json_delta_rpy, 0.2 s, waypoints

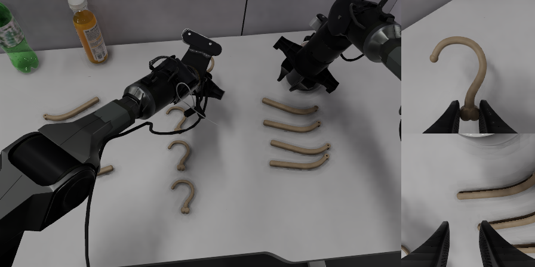R 457 -241 112, 20 24 -95, -62 -72 -31, 26. L 504 -49 72, 59 -22 -78, -50 -85 -15, 17. Camera 6 -18 714, 49 -4 -87, -7 -100 0

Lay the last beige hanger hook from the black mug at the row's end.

{"right": {"position": {"x": -5.1, "y": -5.3, "z": -13.9}, "rotation": {"roll": -17.1, "pitch": -0.9, "yaw": 29.0}}, "left": {"position": {"x": 0.1, "y": 43.7, "z": -23.1}, "rotation": {"roll": -0.9, "pitch": 14.8, "yaw": 16.5}, "grip": 0.00}}
